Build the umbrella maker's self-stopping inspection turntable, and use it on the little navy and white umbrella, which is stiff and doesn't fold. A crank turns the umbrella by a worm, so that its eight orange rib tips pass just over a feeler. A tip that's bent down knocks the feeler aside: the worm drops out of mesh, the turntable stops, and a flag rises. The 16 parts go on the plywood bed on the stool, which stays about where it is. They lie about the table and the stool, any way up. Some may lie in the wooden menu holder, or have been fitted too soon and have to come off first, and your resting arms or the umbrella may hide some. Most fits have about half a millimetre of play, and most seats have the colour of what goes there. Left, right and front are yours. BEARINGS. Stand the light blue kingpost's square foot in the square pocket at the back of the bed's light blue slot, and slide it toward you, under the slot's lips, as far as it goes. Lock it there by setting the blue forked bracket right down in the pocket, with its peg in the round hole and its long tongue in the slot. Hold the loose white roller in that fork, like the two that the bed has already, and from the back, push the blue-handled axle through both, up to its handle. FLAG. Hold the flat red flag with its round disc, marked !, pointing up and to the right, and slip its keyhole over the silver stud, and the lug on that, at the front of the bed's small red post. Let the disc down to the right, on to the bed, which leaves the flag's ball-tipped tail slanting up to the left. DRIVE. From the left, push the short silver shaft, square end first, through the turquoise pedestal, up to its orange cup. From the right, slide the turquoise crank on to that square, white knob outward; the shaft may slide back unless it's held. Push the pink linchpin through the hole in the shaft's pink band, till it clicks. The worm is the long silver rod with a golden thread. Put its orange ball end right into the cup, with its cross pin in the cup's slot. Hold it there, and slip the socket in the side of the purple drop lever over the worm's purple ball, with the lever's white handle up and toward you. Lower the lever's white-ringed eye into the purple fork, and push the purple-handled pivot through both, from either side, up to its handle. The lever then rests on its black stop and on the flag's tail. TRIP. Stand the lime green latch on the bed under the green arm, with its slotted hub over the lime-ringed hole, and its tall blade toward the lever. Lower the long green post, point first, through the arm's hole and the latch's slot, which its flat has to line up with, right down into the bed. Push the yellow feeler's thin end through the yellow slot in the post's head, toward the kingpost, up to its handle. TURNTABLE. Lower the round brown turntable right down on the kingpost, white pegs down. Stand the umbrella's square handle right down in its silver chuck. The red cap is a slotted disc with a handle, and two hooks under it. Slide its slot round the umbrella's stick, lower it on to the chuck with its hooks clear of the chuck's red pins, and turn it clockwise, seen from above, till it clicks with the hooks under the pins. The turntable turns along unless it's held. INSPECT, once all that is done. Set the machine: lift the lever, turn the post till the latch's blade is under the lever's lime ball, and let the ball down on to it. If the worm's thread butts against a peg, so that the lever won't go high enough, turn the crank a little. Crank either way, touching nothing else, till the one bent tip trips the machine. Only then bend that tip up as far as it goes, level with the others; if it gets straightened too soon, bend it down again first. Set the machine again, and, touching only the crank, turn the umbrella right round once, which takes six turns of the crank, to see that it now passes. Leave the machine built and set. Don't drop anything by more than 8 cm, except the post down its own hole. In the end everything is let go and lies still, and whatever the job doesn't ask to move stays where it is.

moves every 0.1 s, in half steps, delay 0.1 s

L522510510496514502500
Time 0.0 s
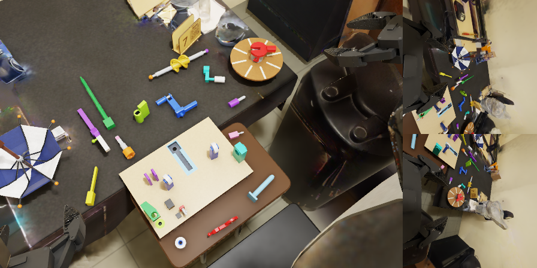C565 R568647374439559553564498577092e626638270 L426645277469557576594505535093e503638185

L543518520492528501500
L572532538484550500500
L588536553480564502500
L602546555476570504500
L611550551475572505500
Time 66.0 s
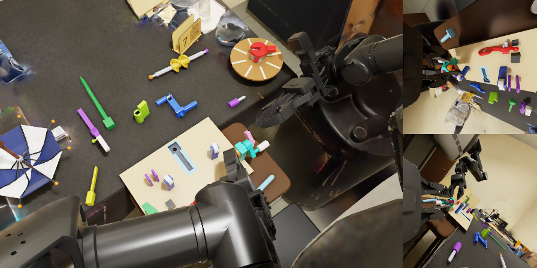C565 R531679334424502436460576551023e616609340 L516681315502566575456433559031e448604243

Re497500500 L498496493e496480515
Re497500500 Le498476522
Re498502499 Le498476524
L494490488
L494490488
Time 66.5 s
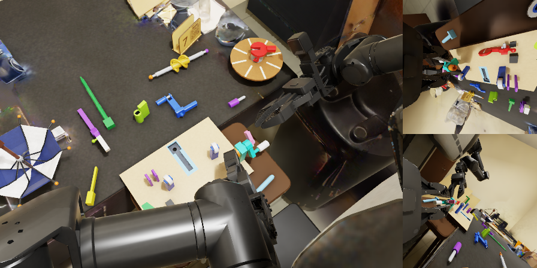C565 R531679334424502435460576551023e616609340 L516680314502566575456433559031e448601246

L498496493
hold
hold
hold
hold
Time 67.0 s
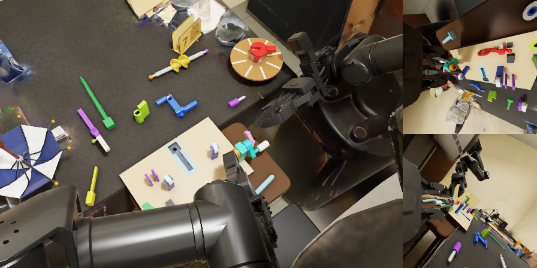C565 R531679334424502436459576551023e616609340 L516679313501566575456433559031e447600246

hold
hold
hold
hold
R522484502505496497500 L483486502497498497500
R543468507511494493500 L466472504494498495500
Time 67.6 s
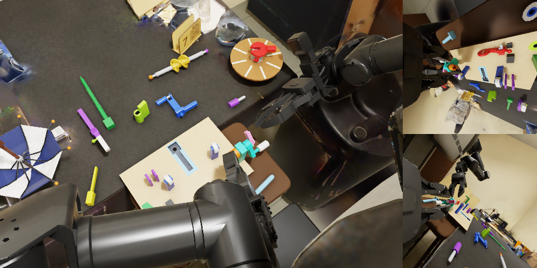C565 R532679334424503435460576551023e618607341 L516679313501566575455434560031e446598245

R550452527534482486500 L430464513492494491500
R546448535552468480500 L404466517489492488500
R524444550562464484500 L380468521488492490500
R511456550564464485500 L377474519488494490500
R497464552564462488500 L371480519486494491532
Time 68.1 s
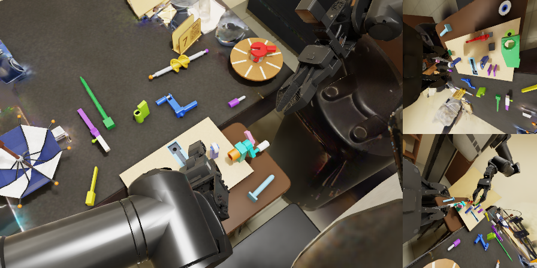C565 R544671341444541428457560568023e628587346 L497672315507574567447446565031e436582233

R490468554566462492500 L370486518484496495532
R480474556565464496510 L367488521481496495524
R479480558567464497510 L363492520478496495509
R468484562567466500507 L360496523476496498500
R460486563569468504500 L361500522473496499500
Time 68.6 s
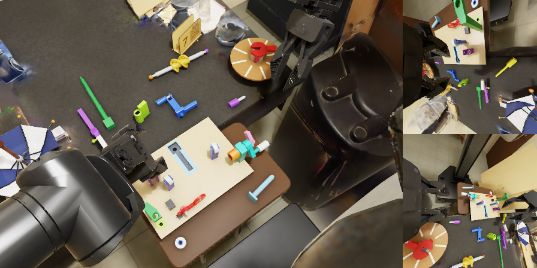C565 R542667356470583452436520575031e628574349 L466670319512585551443463573063e432569221

R445494571572476504500 L371506522471496497500
R434500578573482505500 L376512520470494499500
R414510577566498504500 L401526518474494500500
R406522578557516503500 L425538516477494500500
R396534565542528498500 L465548508486498499500
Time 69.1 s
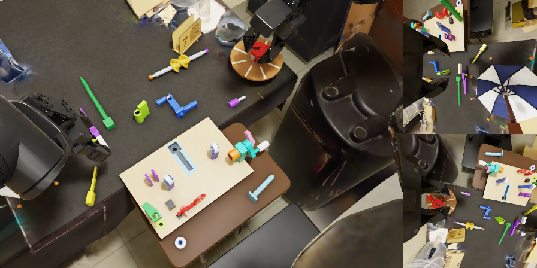C565 R526668379471595509430473566032e618571352 L438674323513595529440484578063e434567231

R389542557531538494500 L490546510
R391548546518538494500 L502530501
R393554534508534496500 L501512498
R413556528503526497500
R425556516500518497500
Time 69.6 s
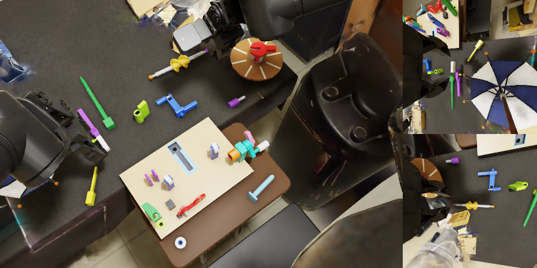C565 R500679393484592537450460577032e581582351 L435681325513596525439488578063e436571238

R453550513498510499500
R470544512
R492524509
R499508502
hold
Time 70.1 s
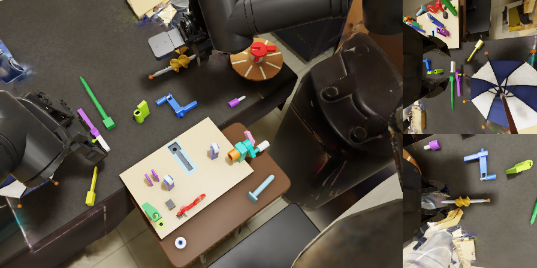C565 R491689396487592537455461580032e565590343 L435681325513596525439488578063e436571238

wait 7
R498516509487494500500 L502520504
R496534517473488501500 L507540508
R505540532484496500500 L509548508
R507546526 L508544509
R499532502498502499468 L503524505500500500460
